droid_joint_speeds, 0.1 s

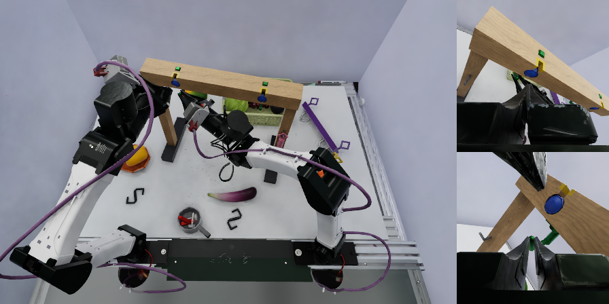R joints 50 111 78 54 -8 -39, 375 149 341, 48 80 36, 50 -59 63, 9. L joints -24 62 79 -26 -12 -42, 327 174 412, 97 -20 -14, -7 -77 63, 0. Camera -172 21 944, 51 -1 -86, 0 -100 1

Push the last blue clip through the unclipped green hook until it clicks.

[0.00, 0.00, 0.00, 0.00, 0.00, 0.00, 1.00, -0.01, 0.01, -0.01, 0.02, -0.03, 0.01, 1.00]
